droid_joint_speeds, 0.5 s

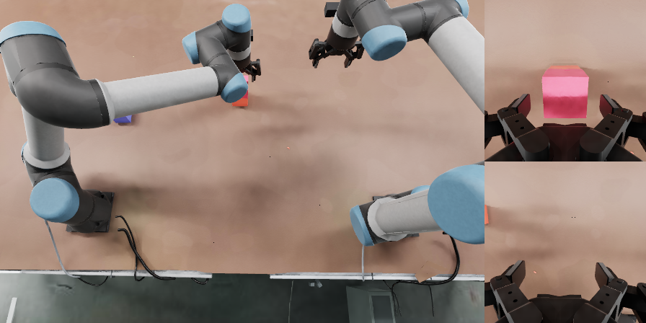R joints -163 -92 101 -99 -90 16, 411 -265 287, 0 0 -100, 2 -100 0, 85. L joints -240 -60 84 -115 -90 -60, 456 13 138, 1 -1 -100, 0 -100 1, 85. Camera -158 -18 1060, 32 2 -95, 2 -100 -1

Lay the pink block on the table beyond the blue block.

[0.00, 0.00, 0.00, 0.00, 0.00, 0.00, 0.00, 0.00, 0.06, 0.05, -0.11, 0.00, 0.00, 0.00]
